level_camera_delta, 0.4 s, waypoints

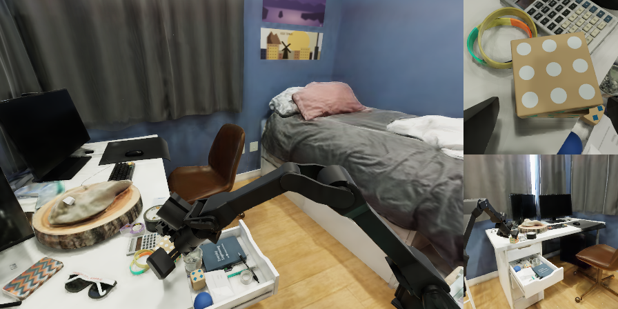R -175 486 438, -54 77 34, 54 0 84, 78. Camera 537, -1 39 92, 100 2 0

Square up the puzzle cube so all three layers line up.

R496507504500500500499
